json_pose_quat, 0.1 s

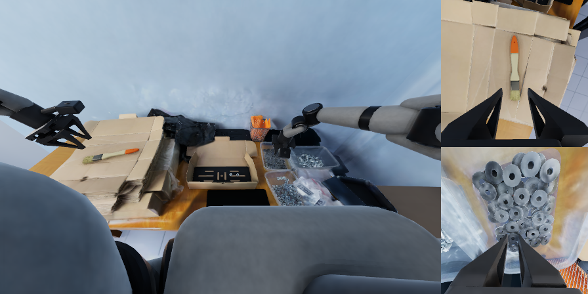R 496 -240 23, 0 0 -100, 30 95 0, 19. L 367 524 231, 11 -35 -93, -96 -29 0, 47. Base. Camera 63 61 515, 70 0 -72, 0 -100 0
{"right": {"position": [0.496, -0.240, 0.023], "rotation": [0.001, -0.153, -0.988, 0.000], "gripper": 0.019}, "left": {"position": [0.367, 0.524, 0.231], "rotation": [0.110, 0.791, -0.584, 0.148], "gripper": 0.047}, "base": [0.000, 0.000, 0.000]}

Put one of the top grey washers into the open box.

{"right": {"position": [0.499, -0.240, 0.025], "rotation": [-0.004, -0.156, -0.988, 0.001], "gripper": 0.012}, "left": {"rotation": [0.110, 0.790, -0.584, 0.148], "gripper": 0.048}}
